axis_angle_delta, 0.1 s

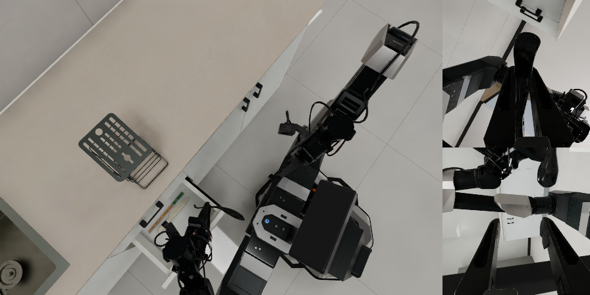R 74 -114 119, 38 91 -18, -4 -18 -98, 37. L 212 53 3, 19 -86 -47, 42 -36 83, 13. Camera 174 37 802, 11 -20 -97, -88 -47 0

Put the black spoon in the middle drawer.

right position: -0.4 -0.5 0.9; rotation: 0.98 -0.11 0.18 1.4; gripper: 3.8
left position: 2.2 2.3 -5.7; rotation: 0.59 0.51 0.63 16.0; gripper: 0.0
